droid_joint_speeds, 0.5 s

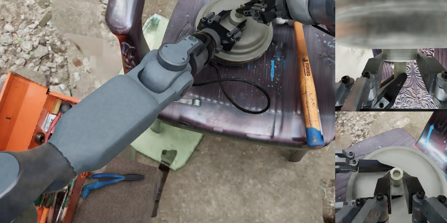R joints 14 65 -77 39 83 -21 -36, 735 -103 77, 37 58 -72, 69 -69 -20, 15. L joints 4 -76 56 -53 111 -10 4, 727 -96 51, 66 -54 -51, 63 78 -1, 41. Camera 301 18 859, 24 6 -97, 0 -100 -6

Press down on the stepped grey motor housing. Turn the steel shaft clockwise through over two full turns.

[-0.05, -0.15, 0.28, 0.62, 0.55, -0.28, 1.27, 1.00, 0.00, 0.00, 0.00, 0.00, 0.00, 0.00, 0.00, 0.80]
